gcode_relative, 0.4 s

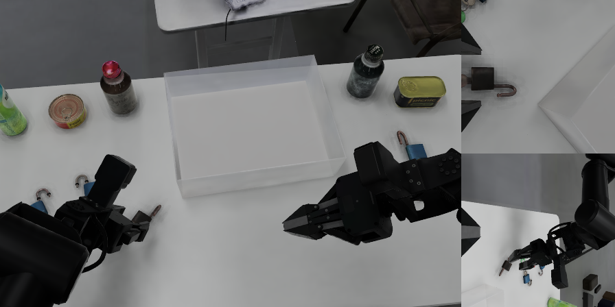R 351 -61 260, 2 83 -56, 100 -3 0, 0. L 468 209 46, 40 -31 -86, -61 -79 0, 51. Camera 142 55 870, 48 -5 -88, -11 -99 0

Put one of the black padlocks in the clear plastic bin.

T1 G91 G1 X-0.2 Y-0.3 Z-1.0 A0.2 B0.2 C-0.2 S0.0
T2 G91 G1 X2.6 Y-4.6 Z-13.4 A0.0 B0.0 C0.0 S50.9
